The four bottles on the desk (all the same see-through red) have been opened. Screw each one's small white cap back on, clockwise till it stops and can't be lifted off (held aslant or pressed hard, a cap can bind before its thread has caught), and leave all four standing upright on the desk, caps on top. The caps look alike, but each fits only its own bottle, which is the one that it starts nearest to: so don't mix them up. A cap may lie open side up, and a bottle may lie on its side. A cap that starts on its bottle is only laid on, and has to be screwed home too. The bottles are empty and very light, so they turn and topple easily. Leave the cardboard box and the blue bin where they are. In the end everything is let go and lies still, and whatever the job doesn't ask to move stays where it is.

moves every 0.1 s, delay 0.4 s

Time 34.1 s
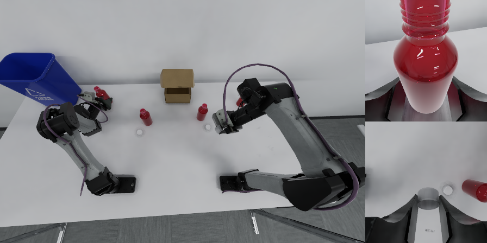C564 R542628303437576486466489593030 L382670377521499598598499479056

L517459500499499501500
L521465500497498501500
L527468498495498500500
L532466498496498501500
L531468496496497501500
L530471494495496502500
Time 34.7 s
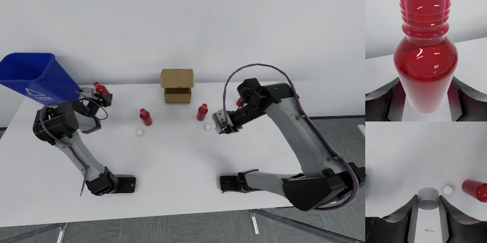C564 R542628303437576486466489593030 L387660378521497598598500479056

L520480493495496502500
L520481491496496502500
L521482488495496503500
L528479486495496503500
L523479488497497503500
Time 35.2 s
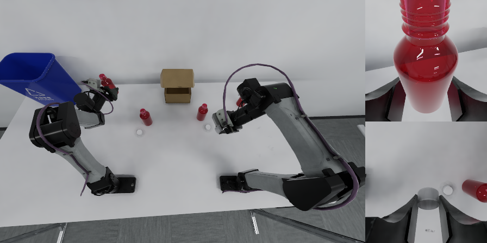C564 R542628303437576486466489593030 L402647379522498598598499478056

L522479486497497503500
L522484483496496503500
L529484479495496503500
L523484482496497503500
L521484481496496503500
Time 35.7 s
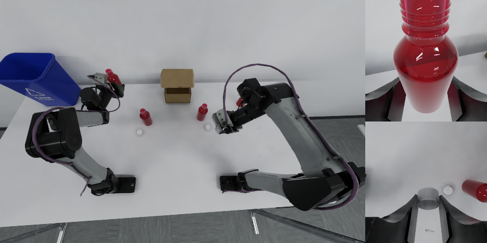C564 R542628303437576486466489593030 L413639378521500598598500479056

L520488478495495503500
L527489474495495504500
L521490477496497504500
L518491477496496504500
L517494474495495504500
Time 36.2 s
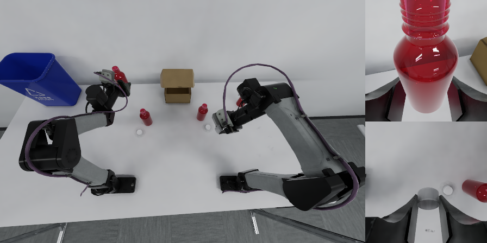C564 R542628303437576486466489593030 L425632374519502598598499481056

L524494469494495504500
L520494474496497503500
L516496474496495504500
L515501472494494504500
L522502466493495504500
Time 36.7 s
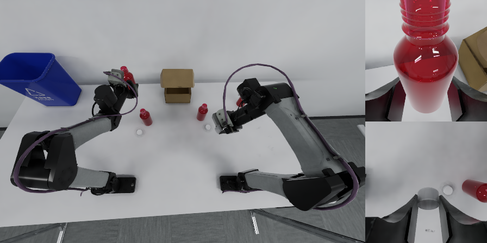C564 R542628303437576486466489593030 L439628368518505598598500482056

L515499471495496503500
L511501472495494504500
L512506471494493504500
L521507466493495504500
L513505472495495503500
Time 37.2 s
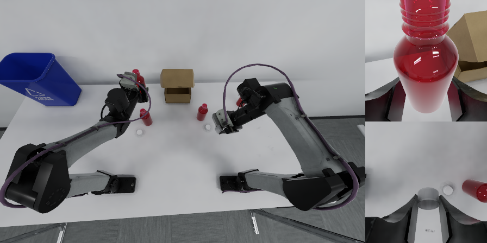C564 R542628303437576486466489593030 L453625359518509598598501481056

L509505474495494504500
L511507473495493505500
L519507469495494506500
L512503476496494505500
L509504479497493506500
